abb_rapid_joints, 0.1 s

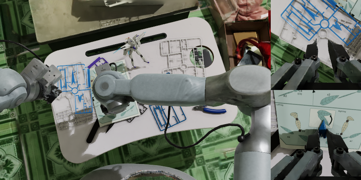R joints 18 85 -74 90 158 -26 73, 349 106 21, 0 0 -100, 42 -91 0, 11. L joints -84 -36 151 -118 -97 21 3, 387 296 100, 23 -20 -95, -65 -76 0, 17. Camera 124 25 1207, 25 2 -97, 7 -100 0
T_ROB_R: MoveAbsJ [18.5,84.8,-74.2,89.7,157.9,-26.3,73.0], vmax, fine, tool0;
T_ROB_R: g_MoveTo 11.4;
T_ROB_L: MoveAbsJ [-84.4,-36.3,150.5,-117.7,-97.0,21.2,2.9], vmax, fine, tool0;
T_ROB_L: g_MoveTo 16.6;

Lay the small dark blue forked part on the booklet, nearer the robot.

T_ROB_R: g_MoveTo 26.4;
T_ROB_L: g_MoveTo 17.0;
